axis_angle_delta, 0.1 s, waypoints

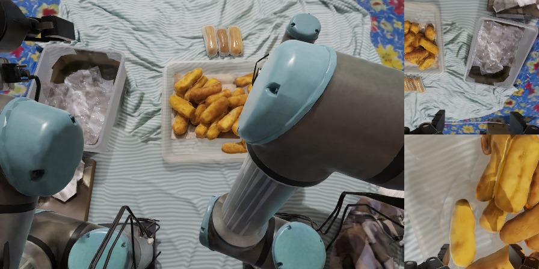R 476 -254 69, -3 0 -100, 34 94 -1, 80. L 373 273 490, 50 2 -86, -3 100 0, 88. Camera 35 12 908, 34 -3 -94, -3 -100 2

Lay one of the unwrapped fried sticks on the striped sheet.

right position: -1.0 -1.5 0.0; rotation: -0.04 -0.39 -0.92 0.3; gripper: 7.7
